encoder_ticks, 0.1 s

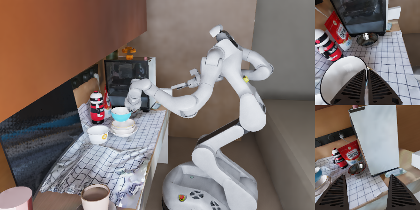R joints -126 16 9 -165 16 -24 14, 342 -253 229, 93 3 -37, -8 -96 -28, 119. L joints 46 52 4 -117 -8 37 -62, 531 159 171, 38 -61 -69, -92 -35 -20, 5. Base. Camera -195 1767 850, 30 -89 -34, -95 -32 0
611,2224,2156,171,2235,1775,2203,119,2566,2638,2097,715,1954,2463,1339,5,0,0,2048

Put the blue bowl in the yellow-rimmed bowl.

611,2224,2156,171,2235,1775,2203,119,2586,2653,2094,713,1933,2450,1347,0,0,0,2048
